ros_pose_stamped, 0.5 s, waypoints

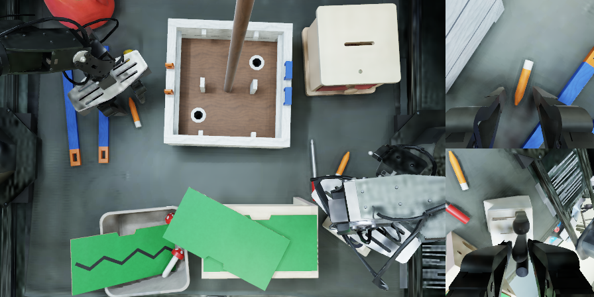R -117 -247 156, -29 -42 -86, -55 -66 51, 18. L 109 177 18, -19 -12 -97, -56 83 0, 35. Camera -2 3 701, 3 -3 -100, 0 -100 3
right_pose: {position: {x: -0.1174, y: -0.2466, z: 0.1563}, orientation: {x: 0.908, y: -0.322, z: -0.071, w: 0.257}}
right_gripper: {position: 0.0184}
left_pose: {position: {x: 0.1092, y: 0.1773, z: 0.0182}, orientation: {x: 0.293, y: -0.949, z: 0.032, w: 0.110}}
left_gripper: {position: 0.0349}

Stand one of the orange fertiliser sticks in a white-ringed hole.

right_pose: {position: {x: -0.1196, y: -0.2515, z: 0.1489}, orientation: {x: 0.908, y: -0.316, z: -0.064, w: 0.266}}
right_gripper: {position: 0.0291}
left_pose: {position: {x: 0.1124, y: 0.1797, z: 0.0160}, orientation: {x: 0.282, y: -0.954, z: 0.031, w: 0.100}}
left_gripper: {position: 0.0000}
